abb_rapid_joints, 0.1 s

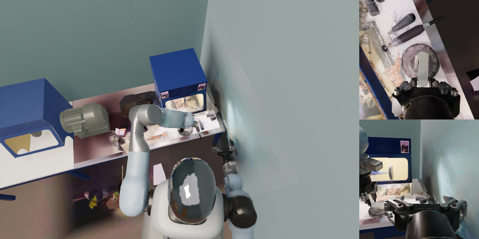R joints -97 77 33 129 10 -13 -3, 423 -210 190, 96 15 -24, 16 -99 2, 104. L joints -47 -89 117 -81 -74 37 15, 540 59 51, 25 11 -96, -97 11 -24, 31. Camera -44 30 1357, 45 3 -89, 7 -100 0
T_ROB_R: MoveAbsJ [-96.9,77.4,33.3,129.1,10.0,-13.0,-2.8], vmax, fine, tool0;
T_ROB_R: g_MoveTo 103.6;
T_ROB_L: MoveAbsJ [-47.4,-88.5,117.1,-81.4,-73.9,37.2,15.3], vmax, fine, tool0;
T_ROB_L: g_MoveTo 30.6;

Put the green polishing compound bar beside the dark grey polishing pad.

T_ROB_L: MoveAbsJ [-48.1,-88.4,116.7,-82.2,-74.1,37.5,15.1], vmax, fine, tool0;
T_ROB_L: g_MoveTo 0.0;
